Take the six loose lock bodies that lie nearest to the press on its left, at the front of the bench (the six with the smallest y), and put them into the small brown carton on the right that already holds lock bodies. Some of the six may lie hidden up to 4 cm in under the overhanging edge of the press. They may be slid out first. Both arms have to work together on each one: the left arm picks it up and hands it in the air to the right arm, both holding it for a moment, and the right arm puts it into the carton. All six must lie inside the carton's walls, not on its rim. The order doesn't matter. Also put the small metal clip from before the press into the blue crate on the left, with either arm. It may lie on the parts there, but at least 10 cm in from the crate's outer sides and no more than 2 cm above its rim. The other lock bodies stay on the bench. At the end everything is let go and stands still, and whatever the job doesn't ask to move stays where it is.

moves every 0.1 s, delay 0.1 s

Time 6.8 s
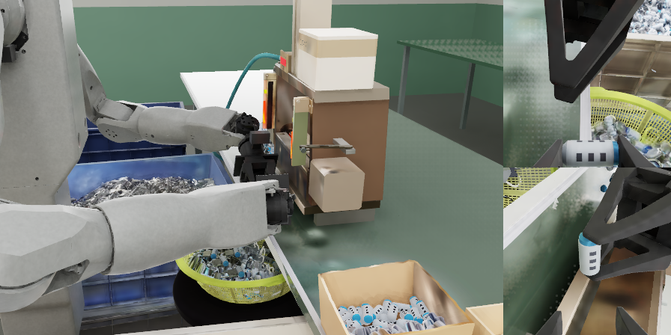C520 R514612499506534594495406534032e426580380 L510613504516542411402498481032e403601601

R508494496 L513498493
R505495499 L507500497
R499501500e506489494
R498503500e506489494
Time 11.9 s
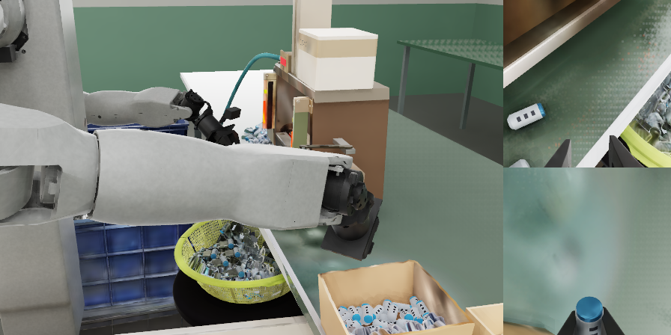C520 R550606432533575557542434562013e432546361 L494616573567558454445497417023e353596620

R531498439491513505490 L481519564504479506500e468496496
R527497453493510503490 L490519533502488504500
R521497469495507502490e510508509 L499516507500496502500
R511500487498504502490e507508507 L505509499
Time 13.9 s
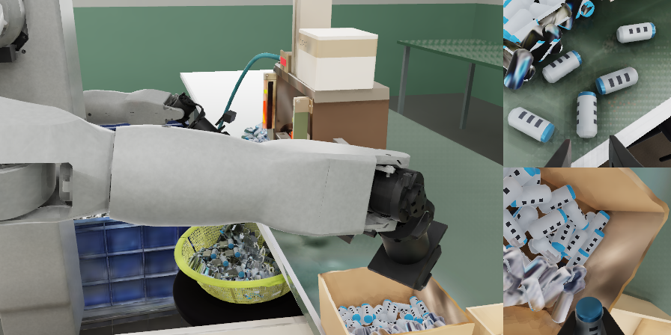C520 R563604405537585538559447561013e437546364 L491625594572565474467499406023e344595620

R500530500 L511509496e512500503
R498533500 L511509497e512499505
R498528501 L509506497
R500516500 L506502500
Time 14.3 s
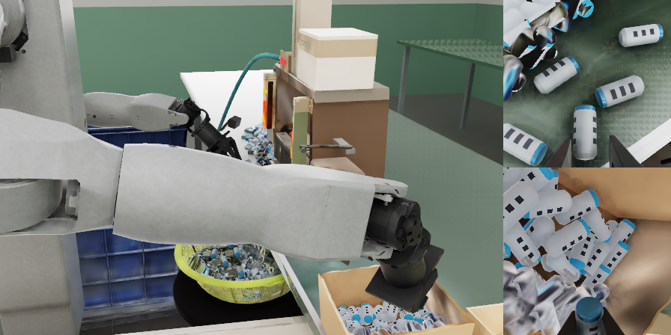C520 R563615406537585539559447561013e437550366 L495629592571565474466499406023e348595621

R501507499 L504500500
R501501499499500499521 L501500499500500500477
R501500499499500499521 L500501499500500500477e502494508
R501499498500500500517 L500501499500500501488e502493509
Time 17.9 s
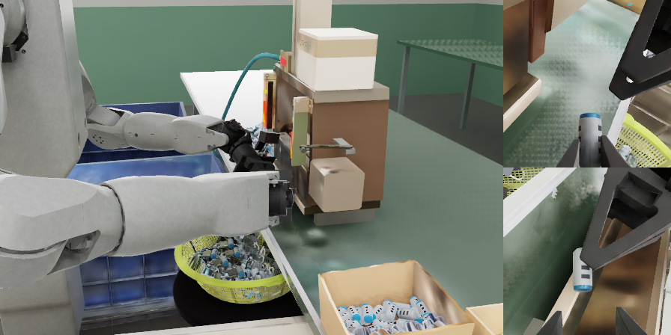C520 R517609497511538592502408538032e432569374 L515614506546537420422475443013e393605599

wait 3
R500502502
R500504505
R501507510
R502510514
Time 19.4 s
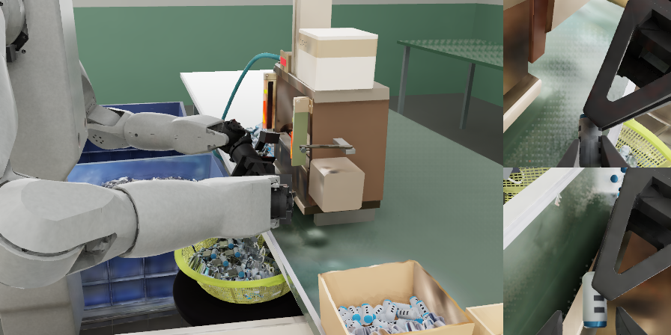C520 R517614504511538592502408538025e435572379 L515614506546537420422475443013e393605599

R500501503500500500483
R500501502500500500488
R500501501500500500488
R500501501500500500488e503497500
Re503497500
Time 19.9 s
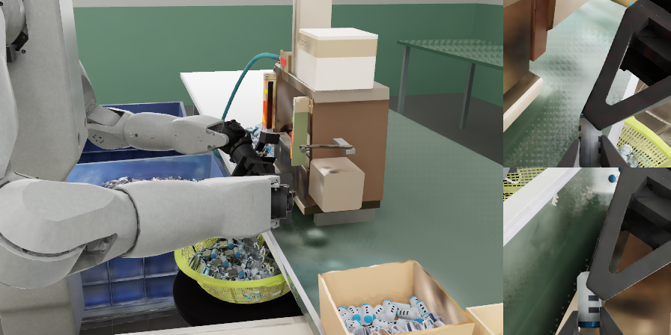C520 R517614504511538592502407538013e435572379 L515614506546538420422475443013e393605599

hold
L500500500500500500521
R500501499 L499500501500500501521
R503501492499501501490 L497501508501498501517
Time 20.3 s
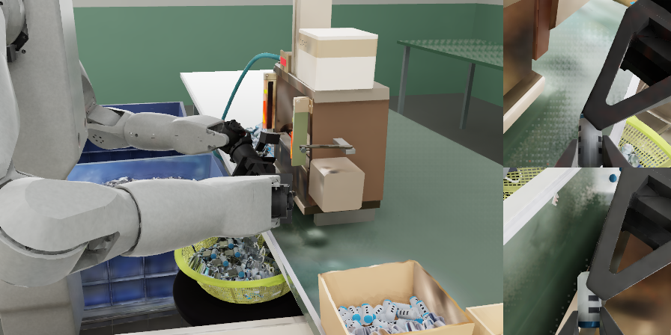C520 R517614505511538592502408538013e436572379 L515614507547538420422475443022e393605600

R507499486497503501490 L495502515502495501500
R515495470494506503490 L490502532504489502500
R522491454492509504490 L483509547506485504500
R530484440491511504490 L476513559508481506500
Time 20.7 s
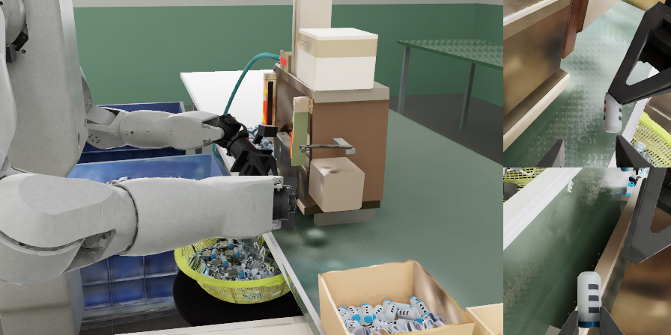C520 R519615500513542590506409541013e436570377 L515612512553539425427477436031e390606601

R533481434489513504490 L473514564509479507500
R533482432488513504490 L471511565509479506519
R532482432489513504490 L470511566509478506519e450496513
R533483432489513505490 L470512566509478506512e453494511
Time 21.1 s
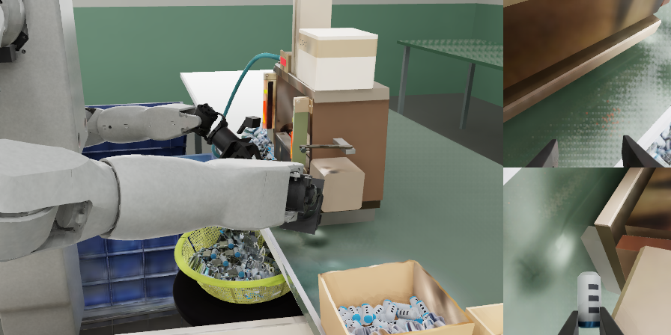C520 R531610476523556579521417552013e433557368 L509614539570550449451483415038e371606606

R534485430488514505490 L471512566509479506500
R534488431488514505490 L475512564508479506500
R533490433489513505490 L476512560507479506500
R533494433489513505490 L484514544505484505500e481496503
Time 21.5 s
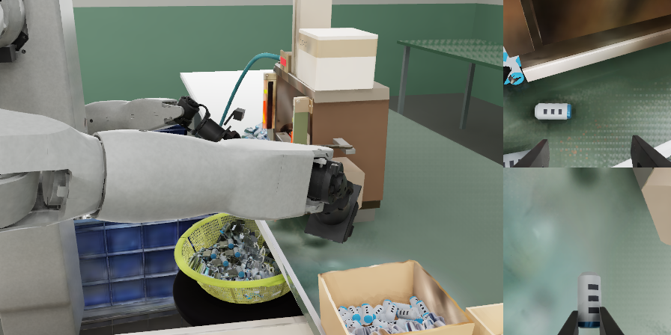C520 R544605446532572562539431561013e433547362 L499617573578561487487496401049e354605608

R533496433489513504490e504500502 L491516531503488504500e491493510
R530496440491512504490e506503504 L499513516502495502500
R525500448493511504490 L506507516503496500500
R513508467494507504490 L506506505
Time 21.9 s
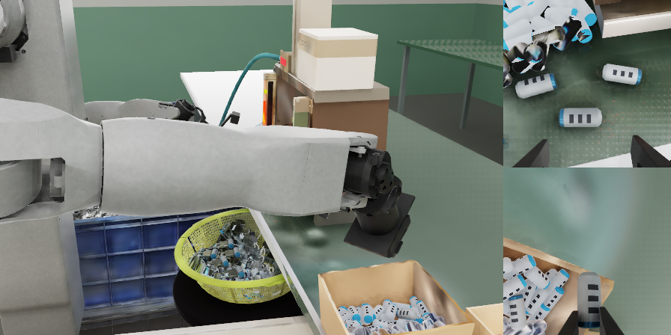C520 R558601419537582544554442562013e434545362 L496622583576565500501499400049e350603609

R509504485497504502490 L505504501e508491518
R505500495 L503503500e507487523
R504497500 L501501504
R502497501 L502497510
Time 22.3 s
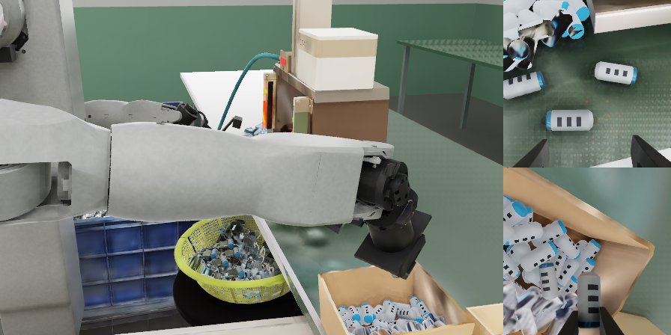C520 R560604412536585538559447561013e436546364 L497625582576566499501498400049e352601613

L502499503
L500500499
hold
Le501497504
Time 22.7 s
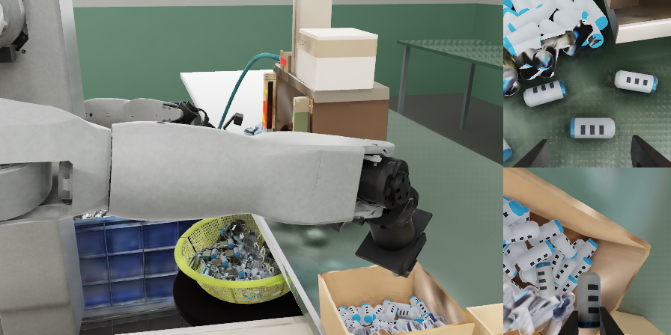C520 R560604413536585538559447561013e436546364 L498624585576565501502500400049e353601614

Le501497504
hold
hold
hold
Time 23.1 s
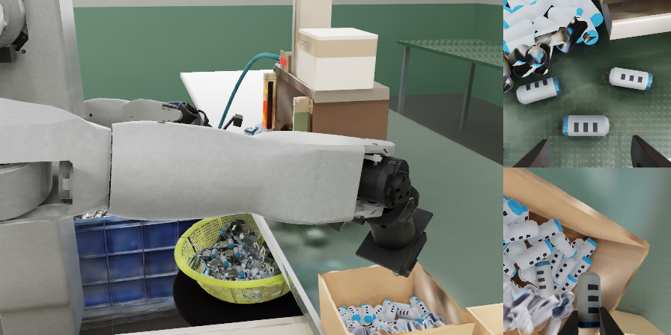C520 R561603412536585538559447561013e436546364 L497624584576565501502500400049e353600615

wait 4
R500505500 L503502500
R500509500 L505504501
R500520500 L509507502e510495509
R499530502 L511510500e513494511
R497535502 L511509502
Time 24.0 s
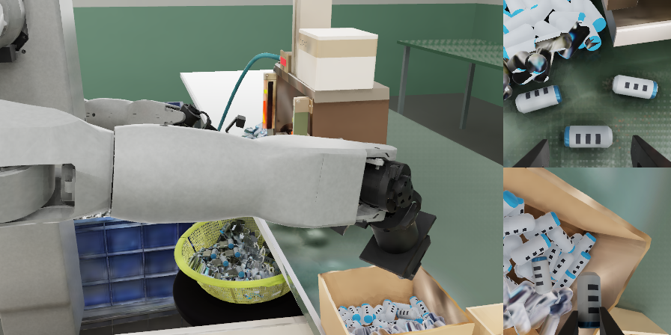C520 R562604412538584538559446561013e436547364 L499625584577564501502499400049e354600616

R495534502 L511505506
R497521502 L507503503
R498511502 L504502500e506495508
R499504501500499500521 L501502499500500500460e505493511
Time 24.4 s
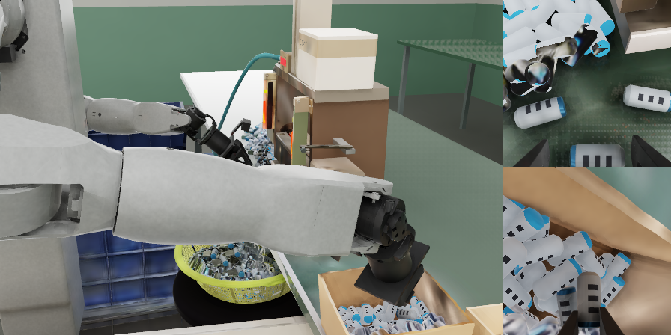C520 R561616412537585538559447561013e437551366 L503628585576565502503500400049e358599618

R498504500500499500521 L501501501500500500460
R498502500500500500517 L501499505501500500463
R498501500 L501500502500500500468
R497490500 L500499500500500500468
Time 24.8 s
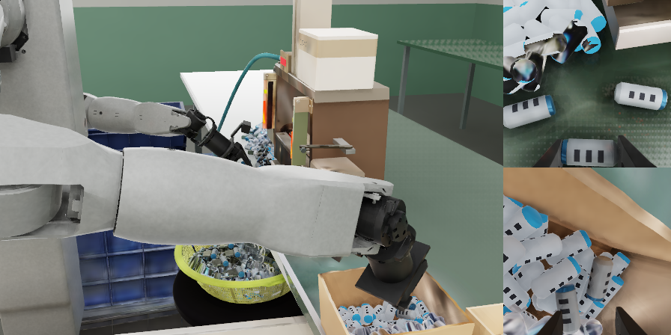C520 R561616412537585538559447561032e437551366 L503629584576565501502500400032e359597620

R496478500 L500500500500500500468e503493509
R495466503 L498492500e503491512
R495462501501499499500 L497482503
R489471517504494497500 L496476497500502499490
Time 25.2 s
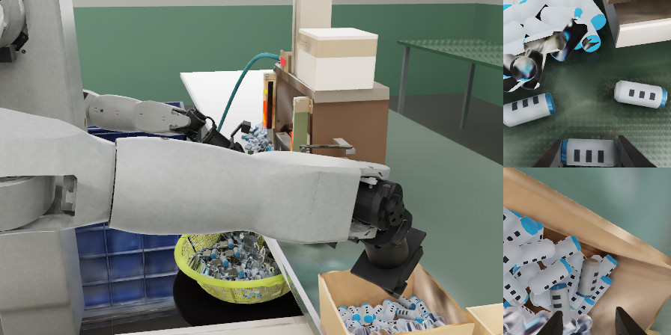C520 R559610414536585539559447561032e435548364 L503628584576565501502499400032e360595623

R481485533507490495500 L494476486499505499490
R470499553511486494500 L498483467498515498490e509484519
R461510559512484495500 L502489448497524497490e517480523
R457514564512483495500 L508489442497529495490
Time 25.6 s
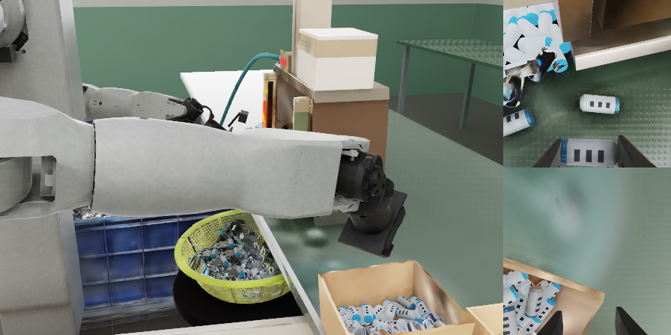C520 R553600428538575554545434560032e432545361 L501621575576564488487496401032e362592627

R458512563511484494500e489517501 L514485442497530493490
R460509563512484493500e491522505 L518486440496531492490
R458510569514482493500 L518489442496530493490
R469512546508488498500 L513493460498520495490
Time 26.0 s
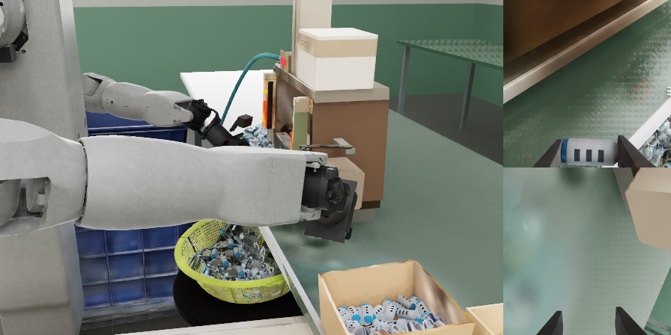C520 R540601452532561573523420556032e428550361 L504617550568556453447493416032e374587632

R471512543508489498500 L514491457497520495490e534503490
R484503527506493497500 L509493467497515497490
R478503537508491496500 L513492463497517496490
R484502527505493497500 L507496469498515497490
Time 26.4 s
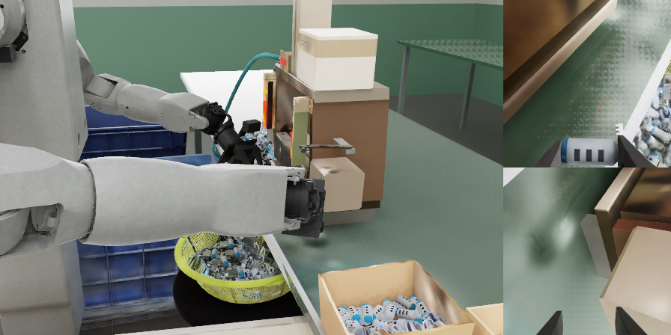C520 R530605467523552582514415550032e428556364 L507616537557552436428494431032e384587629

R475506543508490497500 L512495461498518496490
R482505530505493498500 L511492472497513496490
R476507542507490498500 L515490461497517495490
R477507546508490497500e508519517 L512491453496522496490
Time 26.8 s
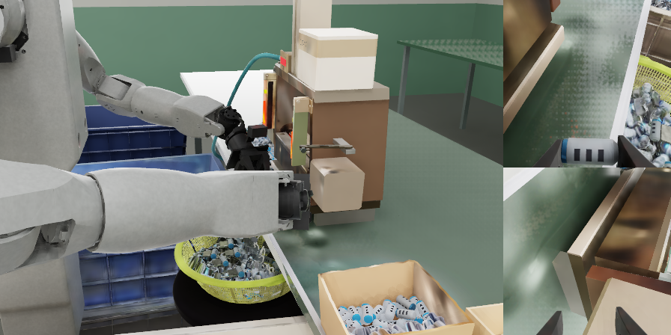C520 R523606480516543589502410543032e429563368 L510614521540547421412495453032e398588624

R480507547508491497500e510519519 L516496452497523496490e549502466
R488507535504495498500 L518488459496517495490e540502468
R500497522503498498500 L513490469497512496490
R504497511 L507494482498508498490
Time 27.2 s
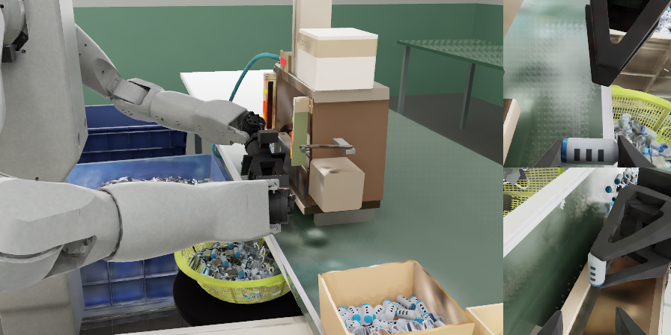C520 R514610497506535593496407536032e431570374 L514613505518542411402498479032e413588614

R504500504 L504500492499504500490
R502501502e506493499 L502501497
R501500501e507490497 L500501498
R502496500 L499501499
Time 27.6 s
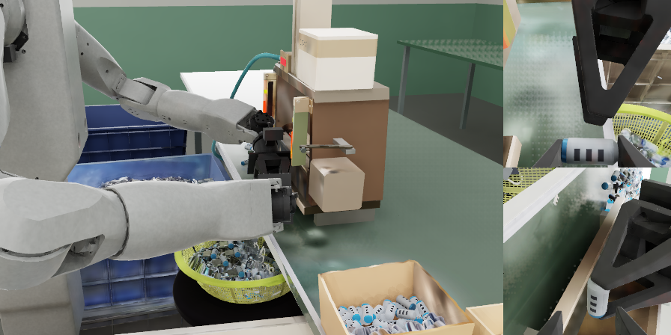C520 R516611498507535594495406535032e433570376 L516611502514540410401499484032e417587611

R504494498 L498502499
R503495498 L498502499
R500498500
hold
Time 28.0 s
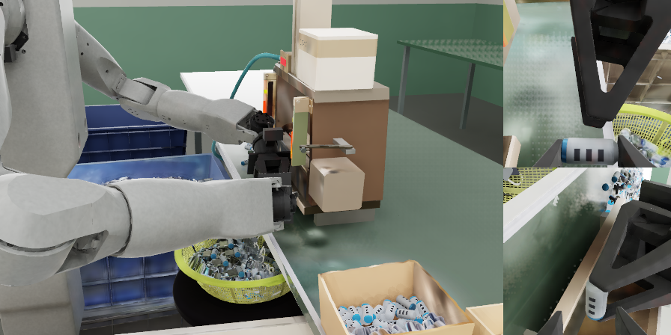C520 R516611499507535593495407535032e434569375 L516611502514540410401499485032e417587611

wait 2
R501500502
R501500505
R502501511
R502502515
R501503517e509503508
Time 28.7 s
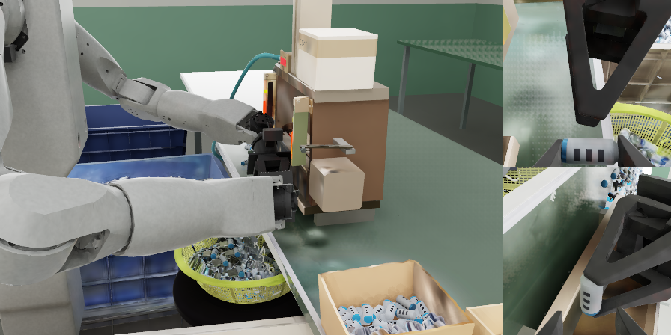C520 R517610500508535593494407535032e435569376 L516611502514540410401499485032e417587611

R500504515e509501506
R502501508
R504498504
R501499503500500500468
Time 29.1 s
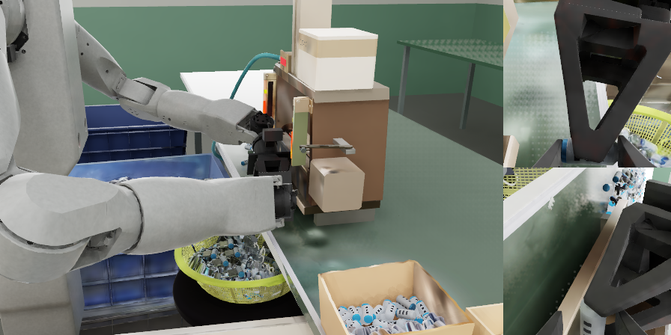C520 R516612504507535593495407536032e437570378 L516611502513540410401499485032e417587611

R500500502500500500468
R500500502500500500483
R500501502500500500488
R499500502500500500488e504495499
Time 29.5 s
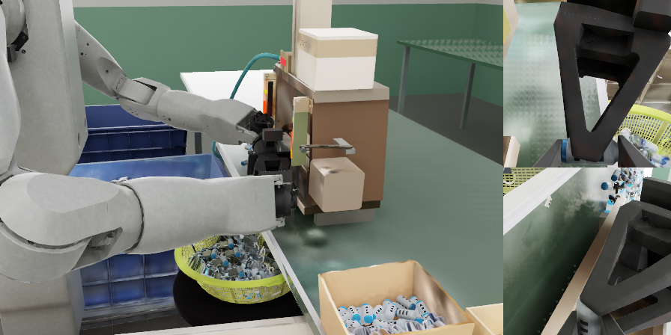C520 R517612504507535593495407535013e437570378 L516611502514540410401499485032e417587611

R499500502500500500488e504495499
R502498500
hold
L499500499500500500519
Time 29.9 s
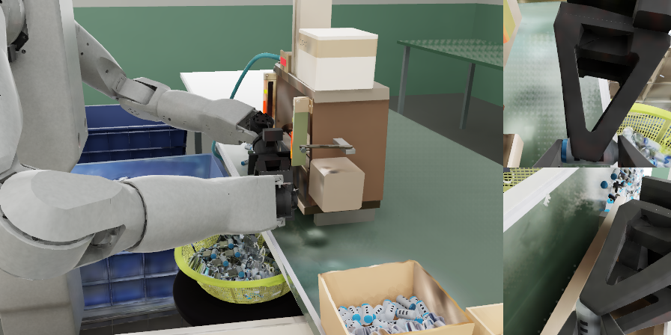C520 R517612505507535593496407535013e438569378 L516611502514540410401500484032e417587611

R500501499 L499500500500500500519
R503501492498502501490 L498501508500496500517
R506499486497503501490 L498502516501492500500
R512496469495506503490 L491506533501485501500
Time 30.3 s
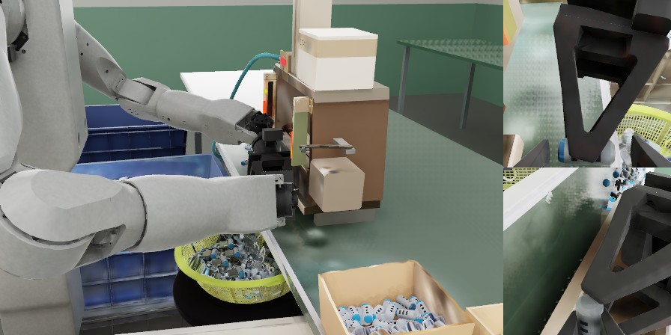C520 R518612504508536593496407537013e438568377 L516611503517540410402500482049e415587612

R518495454493509505490 L491509551501478501500
R525490439491512505490 L487512557501476502500
R518492459494508502490 L486515544502482502500
R517491457493508503490 L486513540502483502500
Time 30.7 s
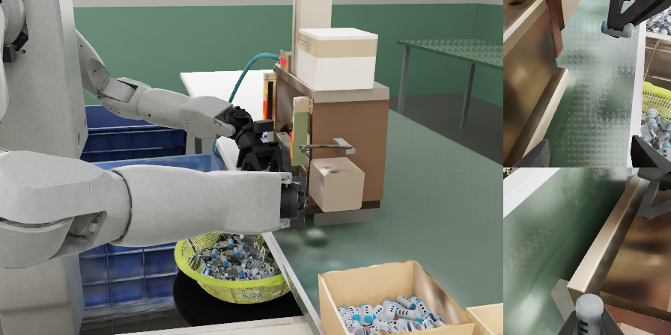C520 R525610486517546587507411546013e435561370 L515612521542540419411500454049e399589622

R509495474496505503490 L489507530501485501500e463506508
R514493461494508503490 L489504536500483500500e460506507
R511496471496506503490 L490508533500484501500
R517493456493508503490 L485513539501483503500
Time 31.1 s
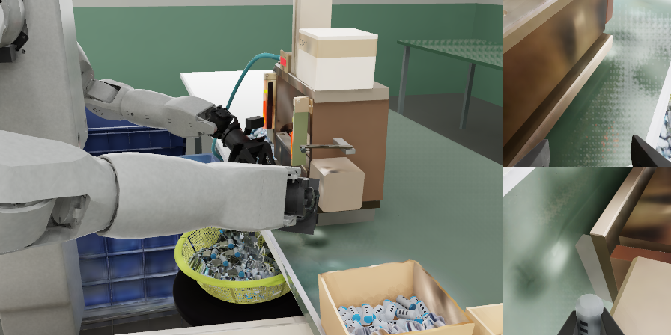C520 R529609474522554581515416552013e433554366 L513612535560540431425500434049e385591626

R513493471496506502490 L488510534502485502500
R518492459494508503490 L488508537501483501500
R512495470496506503490 L491507534501485501500
R518493455493509504490 L490506539501482501500
